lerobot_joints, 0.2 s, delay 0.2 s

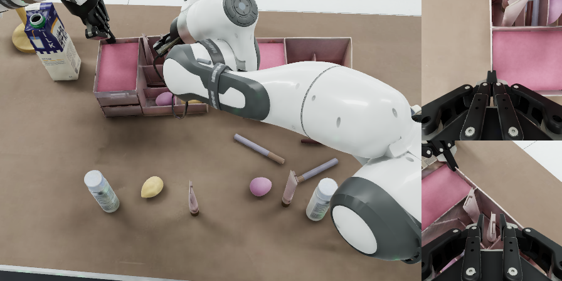R joints 37 51 5 -67 15 160 -25, 691 205 123, 42 56 -71, 80 -60 0, 26. L joints 7 29 -14 -87 -9 117 85, 702 346 114, 3 -26 -97, -99 -12 0, 3. Camera -5 -3 863, 50 8 -86, 9 -99 -4
{"right_j1.pos": 36.9, "right_j2.pos": 51.0, "right_j3.pos": 4.8, "right_j4.pos": -66.6, "right_j5.pos": 15.2, "right_j6.pos": 160.1, "right_j7.pos": -25.5, "right_grip.pos": 30, "left_j1.pos": 7.4, "left_j2.pos": 28.8, "left_j3.pos": -14.2, "left_j4.pos": -87.2, "left_j5.pos": -9.4, "left_j6.pos": 117.4, "left_j7.pos": 85.2, "left_grip.pos": 3}

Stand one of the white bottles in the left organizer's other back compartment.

{"right_j1.pos": 36.9, "right_j2.pos": 52.2, "right_j3.pos": 4.9, "right_j4.pos": -64.5, "right_j5.pos": 15.1, "right_j6.pos": 159.4, "right_j7.pos": -25.3, "right_grip.pos": 29, "left_j1.pos": 7.4, "left_j2.pos": 28.8, "left_j3.pos": -14.2, "left_j4.pos": -87.2, "left_j5.pos": -9.4, "left_j6.pos": 117.4, "left_j7.pos": 85.2, "left_grip.pos": 0}
